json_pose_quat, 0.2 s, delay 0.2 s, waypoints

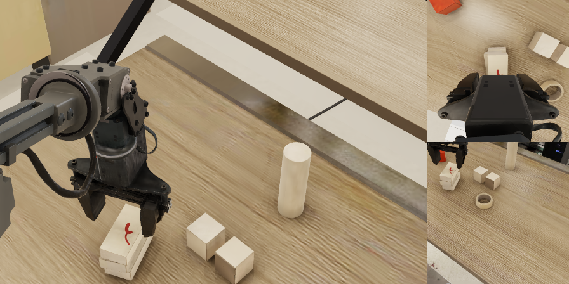R 275 156 71, 0 0 -100, 40 -92 0, 50. Camera 36 -192 576, 52 49 -70, 69 -73 0
{"arm": {"position": [0.275, 0.156, 0.071], "rotation": [0.002, -0.979, -0.203, 0.001], "gripper": 0.050}}

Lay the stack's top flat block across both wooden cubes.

{"arm": {"position": [0.275, 0.157, 0.055], "rotation": [0.001, -0.979, -0.204, 0.001], "gripper": 0.052}}
